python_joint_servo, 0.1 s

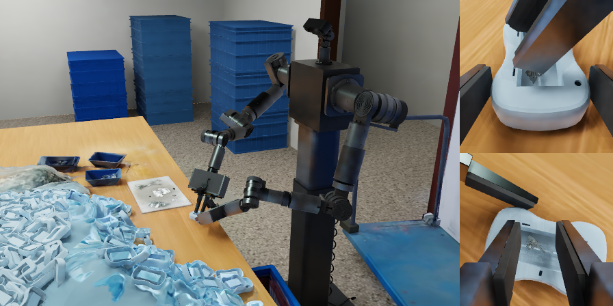R joints 154 -111 -130 -39 24 65 5, 593 124 40, 46 35 -82, 60 -80 0, 19. L joints -107 -84 113 -88 -56 59 53, 584 144 21, 33 -80 -51, -92 -38 0, 51. Camera 1038 1672 867, -33 -88 -34, -94 35 0
right.servo_j([2.682, -1.942, -2.262, -0.677, 0.421, 1.134, 0.081])
right.gripper.move(0.019)
left.servo_j([-1.863, -1.470, 1.976, -1.530, -0.983, 1.028, 0.916])
left.gripper.move(0.051)

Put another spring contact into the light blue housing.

right.servo_j([2.688, -1.940, -2.257, -0.696, 0.421, 1.154, 0.087])
right.gripper.move(0.023)
left.gripper.move(0.036)
